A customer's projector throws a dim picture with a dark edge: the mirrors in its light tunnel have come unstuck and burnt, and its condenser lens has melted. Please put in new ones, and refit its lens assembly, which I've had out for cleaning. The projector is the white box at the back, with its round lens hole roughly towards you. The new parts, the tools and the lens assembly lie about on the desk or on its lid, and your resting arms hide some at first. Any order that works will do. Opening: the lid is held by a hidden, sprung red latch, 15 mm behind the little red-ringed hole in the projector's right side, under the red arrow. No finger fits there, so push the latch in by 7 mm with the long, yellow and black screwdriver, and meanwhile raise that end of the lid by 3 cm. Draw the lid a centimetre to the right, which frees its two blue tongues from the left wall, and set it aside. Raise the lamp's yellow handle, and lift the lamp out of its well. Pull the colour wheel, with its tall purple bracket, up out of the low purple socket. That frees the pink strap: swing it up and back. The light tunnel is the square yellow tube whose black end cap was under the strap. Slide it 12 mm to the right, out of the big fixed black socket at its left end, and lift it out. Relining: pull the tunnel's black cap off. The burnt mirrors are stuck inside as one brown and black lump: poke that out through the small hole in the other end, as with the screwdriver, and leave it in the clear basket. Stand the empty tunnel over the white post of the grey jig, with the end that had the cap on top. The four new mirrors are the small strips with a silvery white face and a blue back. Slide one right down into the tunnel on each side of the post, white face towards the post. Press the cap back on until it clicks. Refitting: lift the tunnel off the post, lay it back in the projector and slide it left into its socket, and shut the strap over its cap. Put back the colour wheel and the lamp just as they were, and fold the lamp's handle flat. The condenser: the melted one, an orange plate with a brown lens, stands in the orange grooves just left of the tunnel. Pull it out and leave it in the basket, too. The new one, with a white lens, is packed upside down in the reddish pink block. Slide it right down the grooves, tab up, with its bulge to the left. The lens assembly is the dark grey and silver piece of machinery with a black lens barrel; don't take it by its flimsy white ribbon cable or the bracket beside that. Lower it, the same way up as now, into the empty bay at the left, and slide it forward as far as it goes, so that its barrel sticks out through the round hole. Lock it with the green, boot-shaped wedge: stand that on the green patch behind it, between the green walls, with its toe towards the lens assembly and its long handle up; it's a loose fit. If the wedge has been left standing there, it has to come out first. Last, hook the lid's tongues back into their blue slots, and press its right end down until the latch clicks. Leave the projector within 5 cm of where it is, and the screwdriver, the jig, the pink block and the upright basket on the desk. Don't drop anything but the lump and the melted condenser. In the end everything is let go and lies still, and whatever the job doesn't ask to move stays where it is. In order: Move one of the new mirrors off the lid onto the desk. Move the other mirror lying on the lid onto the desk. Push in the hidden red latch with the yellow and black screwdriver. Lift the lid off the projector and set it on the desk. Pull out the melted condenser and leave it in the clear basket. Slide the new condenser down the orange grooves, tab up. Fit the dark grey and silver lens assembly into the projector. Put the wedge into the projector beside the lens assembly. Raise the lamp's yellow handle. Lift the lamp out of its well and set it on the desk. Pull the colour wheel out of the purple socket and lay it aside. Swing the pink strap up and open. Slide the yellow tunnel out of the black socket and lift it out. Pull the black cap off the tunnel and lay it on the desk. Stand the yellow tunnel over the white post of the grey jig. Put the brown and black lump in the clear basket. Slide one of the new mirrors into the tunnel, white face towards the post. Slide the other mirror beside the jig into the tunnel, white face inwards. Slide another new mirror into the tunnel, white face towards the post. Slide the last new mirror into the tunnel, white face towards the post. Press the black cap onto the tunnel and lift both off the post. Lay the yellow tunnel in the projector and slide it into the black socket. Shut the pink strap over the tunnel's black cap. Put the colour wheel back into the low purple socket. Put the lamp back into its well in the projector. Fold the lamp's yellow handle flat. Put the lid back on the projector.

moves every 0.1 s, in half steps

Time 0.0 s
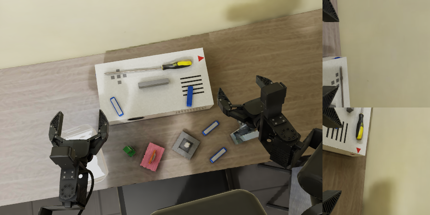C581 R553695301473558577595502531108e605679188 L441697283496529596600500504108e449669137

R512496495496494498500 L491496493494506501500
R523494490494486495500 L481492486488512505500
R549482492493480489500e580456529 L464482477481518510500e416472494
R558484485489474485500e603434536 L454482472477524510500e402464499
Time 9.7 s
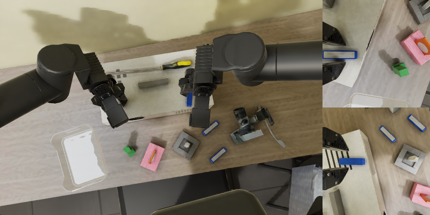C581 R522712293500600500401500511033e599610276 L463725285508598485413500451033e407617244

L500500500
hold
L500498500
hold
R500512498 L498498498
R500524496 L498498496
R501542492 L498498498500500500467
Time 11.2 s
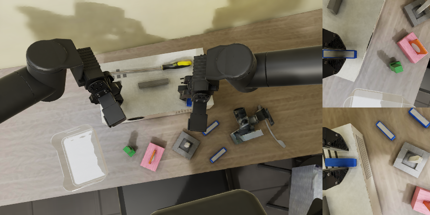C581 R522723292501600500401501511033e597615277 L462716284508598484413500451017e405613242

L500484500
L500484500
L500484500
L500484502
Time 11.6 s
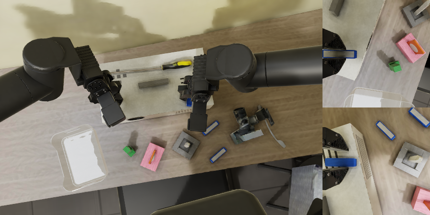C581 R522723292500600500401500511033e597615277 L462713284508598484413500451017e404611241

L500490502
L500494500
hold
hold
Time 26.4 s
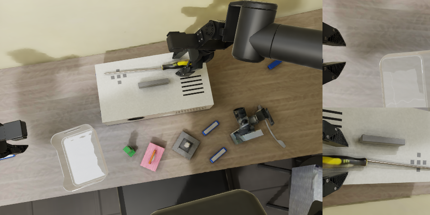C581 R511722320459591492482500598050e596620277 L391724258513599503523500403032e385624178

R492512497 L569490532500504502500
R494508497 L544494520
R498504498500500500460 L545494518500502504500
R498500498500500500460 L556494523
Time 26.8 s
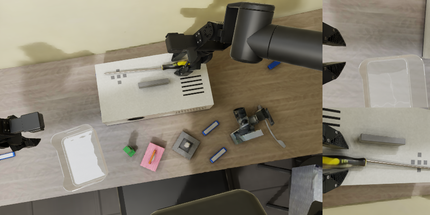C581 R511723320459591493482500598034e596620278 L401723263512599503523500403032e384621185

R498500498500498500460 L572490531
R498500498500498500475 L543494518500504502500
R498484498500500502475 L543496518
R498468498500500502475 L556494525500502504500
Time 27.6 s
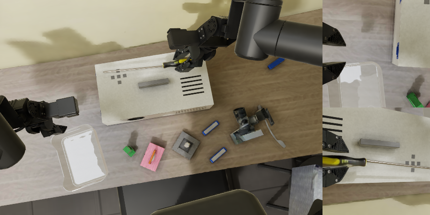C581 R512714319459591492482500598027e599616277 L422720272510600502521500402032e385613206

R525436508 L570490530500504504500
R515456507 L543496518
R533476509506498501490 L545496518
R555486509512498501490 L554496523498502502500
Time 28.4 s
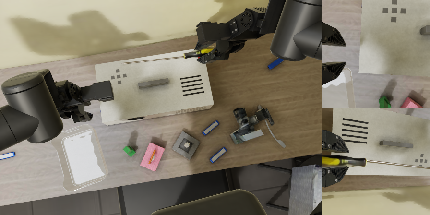C581 R530705324457590501480490597027e613611268 L443717281507600501520500402032e395610228

R575498515512498503490 L571490533
R548498506506498501490 L542496520500502502500
R544498504506500501490 L542496520
R555498509510498503490 L554494523500502504500
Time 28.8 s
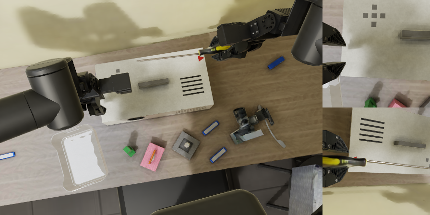C581 R541705326456590506479483596027e621611262 L453716286505600500519499402032e402610238

R573504513510498503490 L569490532
R547502508506500501490 L546496522
R547504510506500501490 L544496520
R557504511510498503490 L554496523500500504500
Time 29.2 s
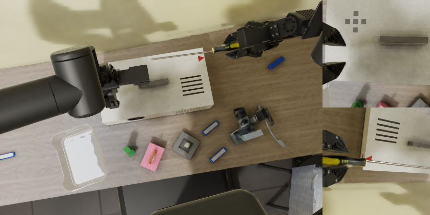C581 R552705329455589511478477595027e627613256 L464714291504600501518500402032e410611246

R577508515510500503490 L570492530
R550508507 L544496520
R547510508506500501490 L542496520500502502500
R557510509508498501490 L554494525e561492536
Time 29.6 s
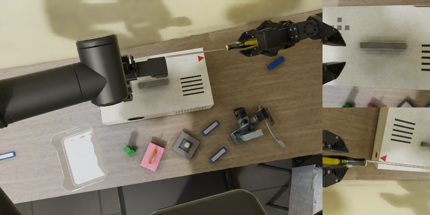C581 R561706331454587515477472593027e631614252 L472713295502600501518500402032e418612253

R577516513508500501490 L572492529500504502500e573490541
R550512507 L540494524
R547514508506500501490 L540494520
R555516511510498503490 L554492525500500504500
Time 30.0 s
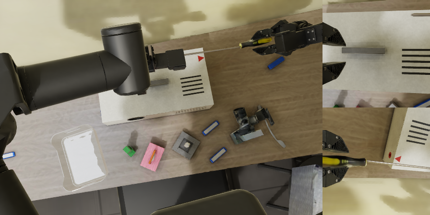C581 R574708334453586520477465591027e633616248 L485711301501600500517500401032e430610259

R577524513510500501490 L572492529
R552518505 L545496516
R546520504506500501490 L514500505
R553524509510498503490
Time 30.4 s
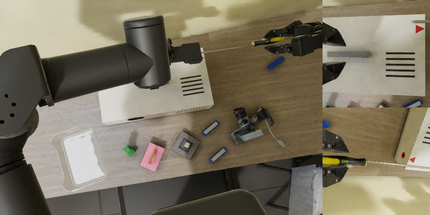C581 R585711336451583526477459588027e634618247 L492710304501600501516500401032e438610262

R573536511510500501490
R548526504 Le508492501
R540532502504498498490 Le508492501
R543540508510498501490
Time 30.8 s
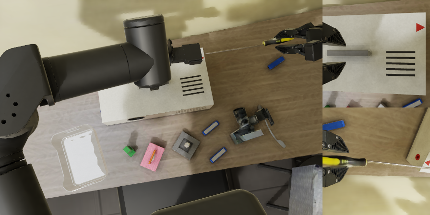C581 R595716339450581531477453585027e632621249 L492710303500600500516500401032e439610262

R562554506508500501490
R543540496e478522526
R526546496e473526530
R518548502
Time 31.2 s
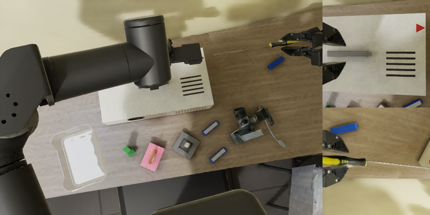C581 R602724340449579534477450584027e627627254 L492710303500600500516500401032e439609262

R522554498500498498490
R521550494
R514538497
R496524496
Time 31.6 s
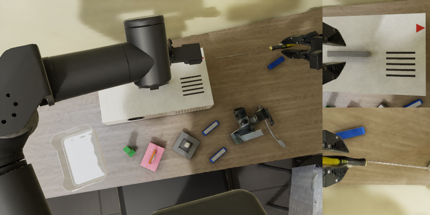C581 R605732340450580534476450583027e621637258 L492710303500600500516500401032e439609262

R487514493
R480500494
R482498496
R484500497
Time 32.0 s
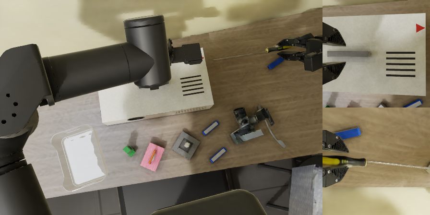C581 R602733340450580533476450583027e622634258 L492710304500600500516500401032e439609262

R484500497
R484500497
R488500497
R494498499
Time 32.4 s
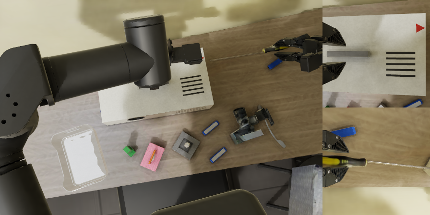C581 R600734339450580533476450583027e623632257 L492710304500600500516500401032e439609262

hold
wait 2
L500510500
L500522500
L498536498
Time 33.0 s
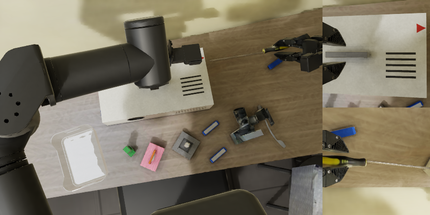C581 R600734339450580533476450583027e623632257 L492713304500600501516501401032e439611262

L498538498
L498532496
L498526496
L498522498
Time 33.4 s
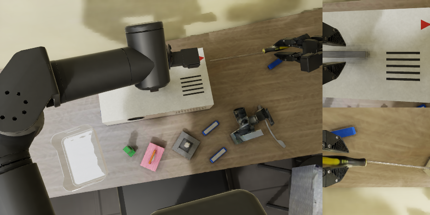C581 R600734339450580533476450583027e623632257 L492718304500600501516501401032e439614262

L500520498
L500518498
L500512498
L498512498
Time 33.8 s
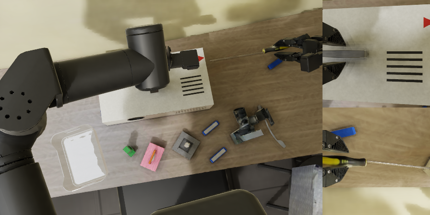C581 R600734339450580533476450583027e623632257 L492721304500600500516500401032e440616262

L500514500
L500514498
L500508498500500502469
L500502498500500502469
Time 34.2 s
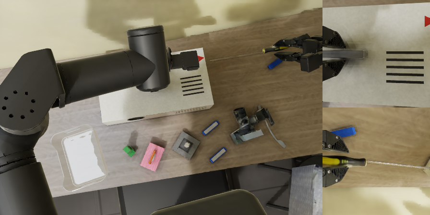C581 R600734339450580533476450583027e623632257 L492723304500600501516501401019e440618263

L500502498500500500478
L498502498500500500487e496510498
L498502498500500500487
L498502498500500500487
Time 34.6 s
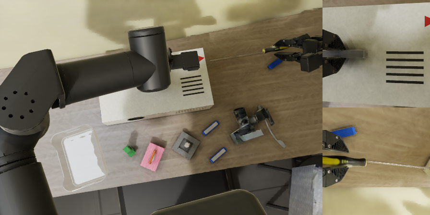C581 R600734339450580533476450583027e623632257 L492723304500600501516501401014e440618263

hold
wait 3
R496500498
R492498497
R486496497500502498490
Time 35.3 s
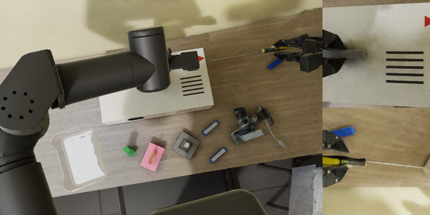C581 R599733339451580534476450584027e624631257 L492723304500600501516501401014e440618262

R486496497
R482492496
R484496497
R484500497502500498490
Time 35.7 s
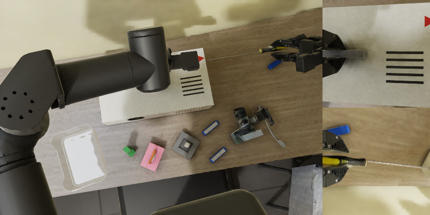C581 R596732339451580534476450583027e626628255 L492723304500600501516501401014e440618262

R486500497
R484498497
R486500497
R484502495
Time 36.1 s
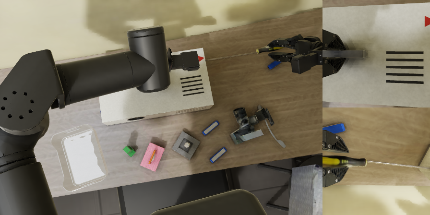C581 R594732338452580535476450583027e627626254 L492723304500600501516501401014e440618262

R484502495
R484500497
R486500497
R486502497
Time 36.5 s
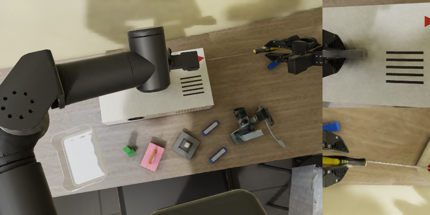C581 R591732338452580535476450583027e628626254 L492723304500600501516501401014e440618262

R486502495
R484502495
R488502497
R492502497
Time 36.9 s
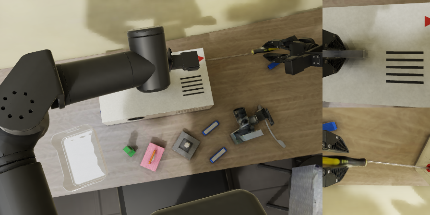C581 R590732338452580535476450583027e628625254 L492723304500600501516501401014e440618262

R494502497
R494502497
R494502497
R494502497
R494502497
R496500498
R498500496
R498500498
hold
L498498500498500498490
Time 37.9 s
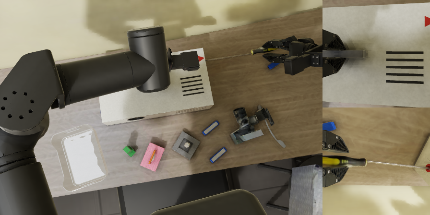C581 R589732337452580535476450583027e628625254 L492723304500600501516501401014e440618262

L498494500
L498490500501500494490
L498484500503500492490
L496482500501498490490
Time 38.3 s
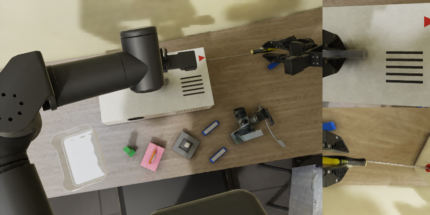C581 R589732337452580535476450583027e628625254 L492721303505600501516501401014e436618261

L496482500501498490490
L496488502
L498494500
hold
